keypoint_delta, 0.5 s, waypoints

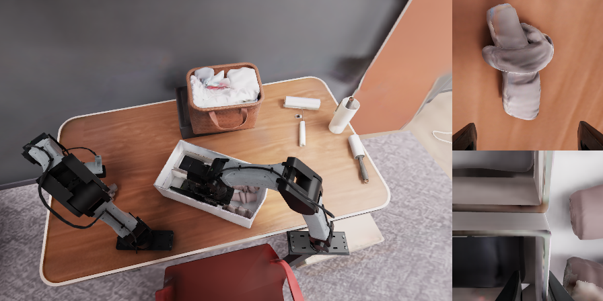R -40 911 322, -4 100 -2, 94 4 -34, 18. L -517 850 351, 7 99 -13, 42 -15 -89, 74. Camera 956, -1 86 51, 100 1 0

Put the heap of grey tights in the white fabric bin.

R506464498502502502511500499 L501581494496502496497500507
